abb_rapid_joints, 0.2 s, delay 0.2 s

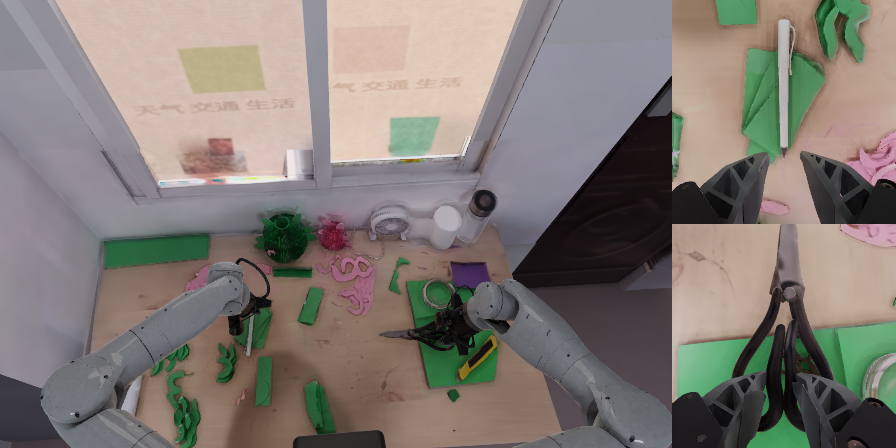R joints -4 -11 -17 -104 26 17 58, 350 -286 63, 3 35 -94, 100 -7 0, 25. L joints -3 -36 19 -101 32 -41 -58, 444 211 80, 17 -2 -98, 7 100 -1, 25. Camera 20 5 1246, 50 -3 -87, -6 -100 0
T_ROB_R: MoveAbsJ [-4.0,-11.2,-17.1,-104.1,25.7,16.9,57.7], vmax, fine, tool0;
T_ROB_R: g_MoveTo 24.8;
T_ROB_L: MoveAbsJ [-2.6,-35.8,18.7,-100.7,32.1,-40.5,-57.8], vmax, fine, tool0;
T_ROB_L: g_MoveTo 24.7;

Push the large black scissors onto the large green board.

T_ROB_R: MoveAbsJ [-3.1,-16.7,-17.5,-90.0,20.1,-4.9,67.9], vmax, fine, tool0;
T_ROB_R: g_MoveTo 0.0;
T_ROB_L: MoveAbsJ [-2.9,-36.1,19.3,-100.6,32.1,-40.3,-57.6], vmax, fine, tool0;
T_ROB_L: g_MoveTo 25.3;
